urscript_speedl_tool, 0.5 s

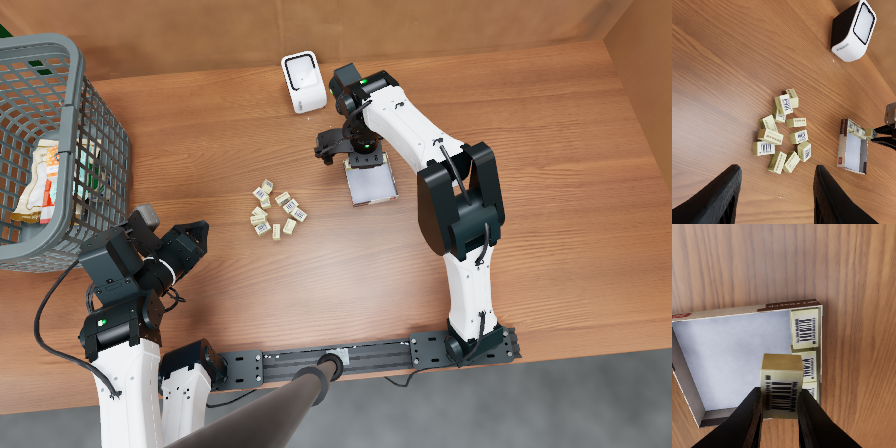R 49 748 402, 1 100 8, -9 -8 99, 19. L -262 652 201, 23 62 75, 68 -65 34, 40. Camera 824, -1 95 32, 100 1 0

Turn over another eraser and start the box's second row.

speedl(in_tool([0.012, -0.003, 0.021, 0.04, -0.01, -0.06]), a=5) # right
rq_move(224) # right
speedl(in_tool([0.014, -0.025, -0.031, 0.03, 0.29, 0.15]), a=5) # left
rq_move(155) # left
